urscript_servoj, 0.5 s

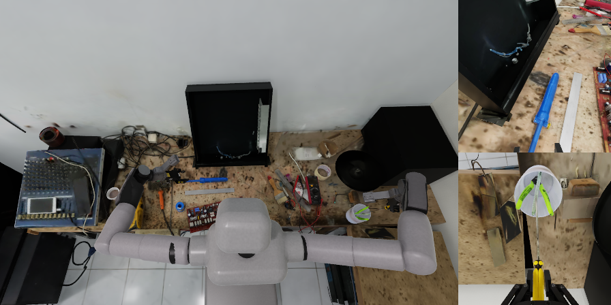R joints 21 121 -54 -82 11 -20 61, 199 -702 232, -1 -24 -97, 99 -13 2, 14. L joints -36 76 54 -87 -42 9 -56, 432 301 130, 28 -64 -72, -91 -41 0, 49. Camera -112 46 1345, 49 0 -87, -2 -100 -2
servoj([0.3704, 2.1094, -0.9467, -1.4266, 0.1980, -0.3448, 1.0579]) # right
rq_move(205) # right
servoj([-0.6337, 1.3285, 0.9399, -1.5239, -0.7283, 0.1607, -0.9735]) # left
rq_move(76) # left

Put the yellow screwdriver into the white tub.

servoj([0.4039, 2.0457, -1.0654, -1.5650, 0.1290, -0.1884, 0.9306]) # right
rq_move(255) # right
rq_move(74) # left
